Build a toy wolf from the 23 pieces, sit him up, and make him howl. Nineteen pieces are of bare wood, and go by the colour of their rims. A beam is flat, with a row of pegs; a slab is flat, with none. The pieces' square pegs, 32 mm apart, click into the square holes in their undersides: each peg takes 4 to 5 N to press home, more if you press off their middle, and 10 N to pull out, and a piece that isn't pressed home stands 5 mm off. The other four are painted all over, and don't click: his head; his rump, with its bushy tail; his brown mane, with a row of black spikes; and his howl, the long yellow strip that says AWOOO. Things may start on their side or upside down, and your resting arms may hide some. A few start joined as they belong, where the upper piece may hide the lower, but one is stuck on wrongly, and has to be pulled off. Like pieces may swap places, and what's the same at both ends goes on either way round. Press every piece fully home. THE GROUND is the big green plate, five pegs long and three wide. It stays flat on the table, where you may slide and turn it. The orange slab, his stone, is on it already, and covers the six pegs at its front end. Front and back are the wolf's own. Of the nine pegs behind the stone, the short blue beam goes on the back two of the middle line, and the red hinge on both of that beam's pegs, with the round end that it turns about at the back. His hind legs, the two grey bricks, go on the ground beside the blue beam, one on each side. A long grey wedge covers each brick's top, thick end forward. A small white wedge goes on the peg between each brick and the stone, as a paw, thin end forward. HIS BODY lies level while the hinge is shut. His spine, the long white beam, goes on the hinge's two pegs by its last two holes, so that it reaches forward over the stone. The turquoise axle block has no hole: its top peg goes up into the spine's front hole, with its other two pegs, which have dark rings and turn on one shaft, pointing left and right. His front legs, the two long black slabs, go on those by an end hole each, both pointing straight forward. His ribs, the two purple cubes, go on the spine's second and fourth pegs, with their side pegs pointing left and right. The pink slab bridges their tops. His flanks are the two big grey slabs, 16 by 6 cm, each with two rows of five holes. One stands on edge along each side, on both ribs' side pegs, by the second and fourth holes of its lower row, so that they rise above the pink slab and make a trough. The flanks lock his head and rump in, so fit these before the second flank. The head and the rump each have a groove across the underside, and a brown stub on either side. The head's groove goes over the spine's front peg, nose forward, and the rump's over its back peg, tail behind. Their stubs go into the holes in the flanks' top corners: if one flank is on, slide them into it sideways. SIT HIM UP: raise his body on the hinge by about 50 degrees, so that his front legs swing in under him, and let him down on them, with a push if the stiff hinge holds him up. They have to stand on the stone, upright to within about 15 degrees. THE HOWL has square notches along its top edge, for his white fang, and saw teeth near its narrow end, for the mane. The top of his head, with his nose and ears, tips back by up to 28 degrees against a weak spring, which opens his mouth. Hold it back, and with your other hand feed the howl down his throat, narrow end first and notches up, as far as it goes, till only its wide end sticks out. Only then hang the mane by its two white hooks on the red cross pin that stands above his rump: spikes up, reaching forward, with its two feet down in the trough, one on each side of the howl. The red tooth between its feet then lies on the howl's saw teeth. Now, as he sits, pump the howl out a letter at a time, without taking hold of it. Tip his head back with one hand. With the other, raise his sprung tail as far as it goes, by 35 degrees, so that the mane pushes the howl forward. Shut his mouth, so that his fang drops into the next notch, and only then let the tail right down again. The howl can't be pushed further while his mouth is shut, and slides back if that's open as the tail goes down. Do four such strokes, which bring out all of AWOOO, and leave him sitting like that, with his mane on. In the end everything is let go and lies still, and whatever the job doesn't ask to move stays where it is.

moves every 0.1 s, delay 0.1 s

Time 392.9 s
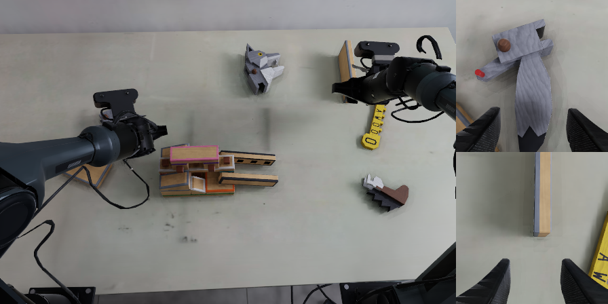C564 R577663362500589545600502496039 L441669336465582545592521532055

R505490516507500499500 L500502501
R504488514507500499500
R503486513507499499500
R503485512507499499500
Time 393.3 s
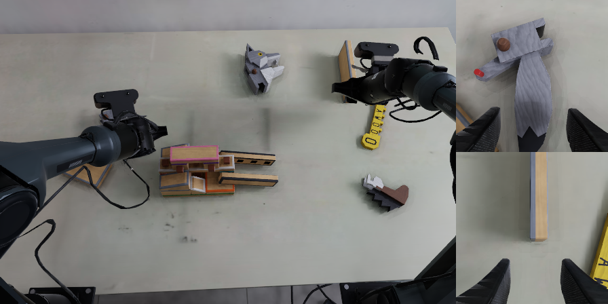C564 R578665363501589546600502495039 L441670336465583544592522532055

R503485511506499499500
R502485511506499499500
R502485511506499499500
R502486510506499499500
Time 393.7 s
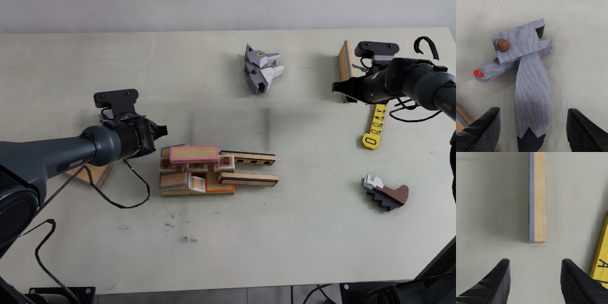C564 R578665364501589546600502494039 L441670337465582545592522532055

R502486510506498499500
R502486510506498499500
R502486510506498499500
R501486510506498499500
R501486510506498499500
R501486510506498499500
R501486510506498499500
R501486510506498499500
R501487508505499499500
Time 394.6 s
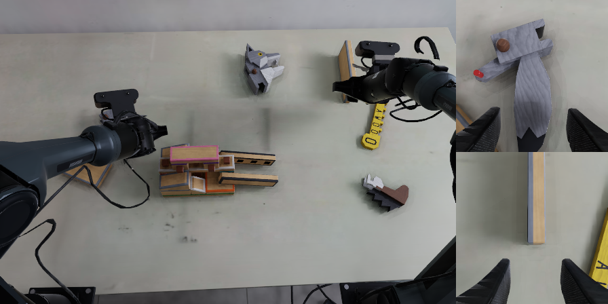C564 R578664364501588547600501495039 L441670337465582545592522532055

R501489506504500500500
R500492503
R500493502
R500493502
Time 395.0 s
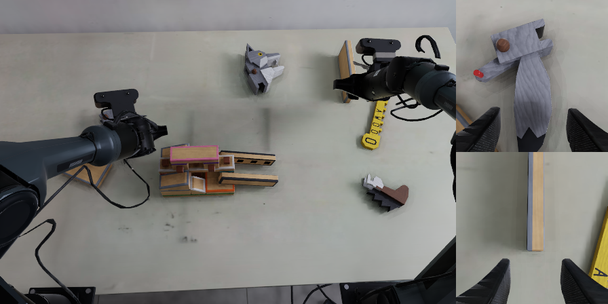C564 R579663365501587549600501496039 L441670337465582545592522532055

R500493502
R500493502
R500495502
R500496501
hold
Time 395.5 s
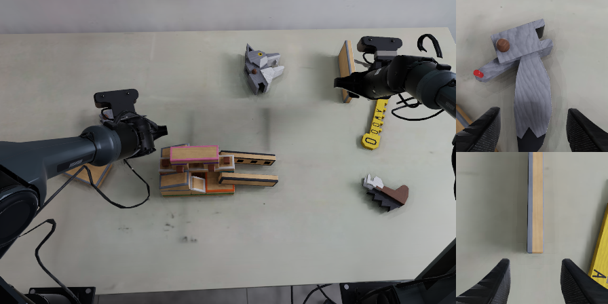C564 R579662366501587550600501495039 L441670337465582545592522532055

hold
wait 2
R500511506
R500521512
R500520510
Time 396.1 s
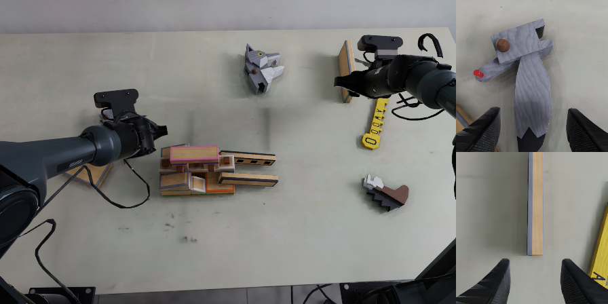C564 R579662367501586551600501495039 L441670337465582545592522532055

R499524509
R499523509
R498523510498500500500
R498518507
